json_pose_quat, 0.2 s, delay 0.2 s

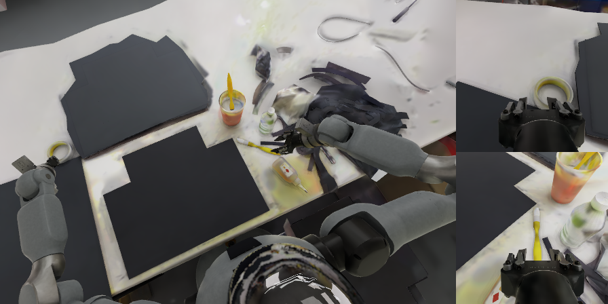R 387 -315 77, 38 37 -85, 70 -72 0, 50. L 720 565 69, 67 22 -71, 30 -95 -1, 43. Camera 99 31 1056, 33 -15 -93, -42 -91 0
{"right": {"position": [0.387, -0.315, 0.077], "rotation": [0.104, -0.890, -0.361, -0.258], "gripper": 0.050}, "left": {"position": [0.720, 0.565, 0.069], "rotation": [0.062, -0.913, -0.140, -0.377], "gripper": 0.043}}

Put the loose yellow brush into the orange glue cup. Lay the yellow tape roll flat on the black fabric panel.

{"right": {"position": [0.387, -0.314, 0.077], "rotation": [0.102, -0.890, -0.361, -0.258], "gripper": 0.049}, "left": {"position": [0.724, 0.566, 0.068], "rotation": [0.061, -0.913, -0.146, -0.376], "gripper": 0.042}}
